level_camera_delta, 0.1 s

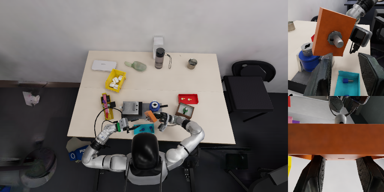R 31 870 264, -96 -28 10, 24 -93 -28, 38. L -49 860 213, 96 10 24, 24 4 -97, 34. Camera 1058, -1 91 41, 100 2 0

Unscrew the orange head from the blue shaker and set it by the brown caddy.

R492503492482506515479 L500500500500500500501
